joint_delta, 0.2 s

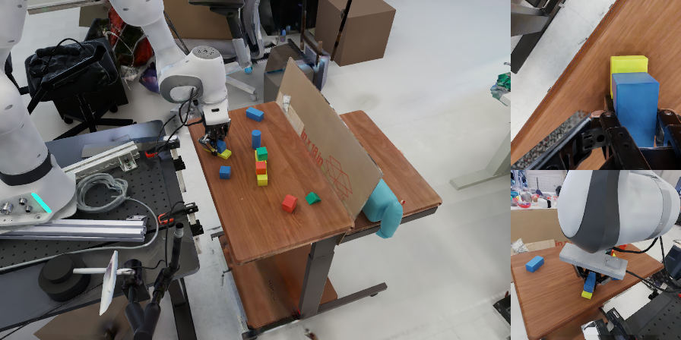R joints 27 34 -10 -134 22 169 47, 473 119 13, 0 1 -100, 75 66 0, 30. Camera 346 -739 837, 19 65 -73, 96 -29 -1

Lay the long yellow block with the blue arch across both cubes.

R522462475483493476506470
